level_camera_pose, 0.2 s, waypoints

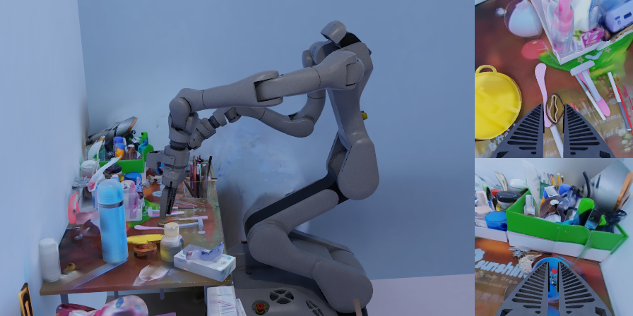R -301 759 2093, -81 58 -10, -25 -18 95, 16. L -244 787 1611, -20 98 -2, 26 8 96, 37. Camera 838, 0 34 94, 100 0 0
R425690773419558490475482595016 L439697653480598498526508596037

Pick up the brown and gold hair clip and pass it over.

R426687774419558491476482595016 L439698653481598497526508596038
